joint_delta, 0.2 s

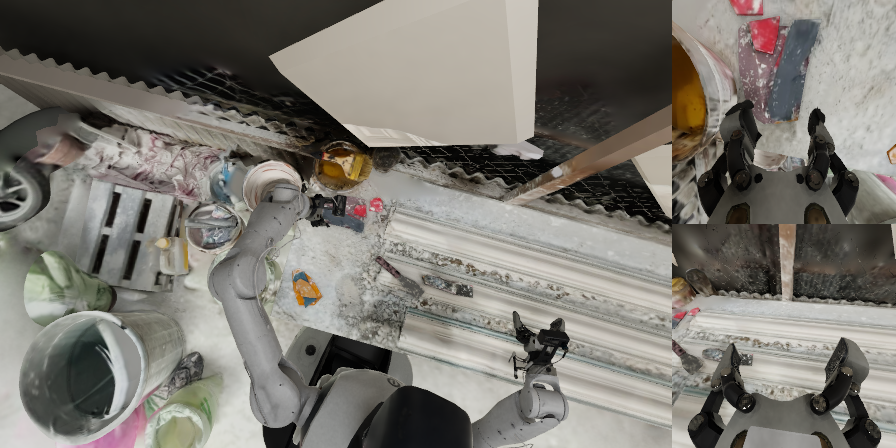R joints -87 -76 121 -128 -48 -27 61, 451 -343 237, 92 26 -28, 27 -96 0, 120. L joints -20 -44 60 -66 28 -43 12, 500 351 57, 21 -45 -87, -95 -32 -6, 69. Camera 287 221 1438, 14 6 -99, 41 -91 0

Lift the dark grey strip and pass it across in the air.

L501500498500501500499501
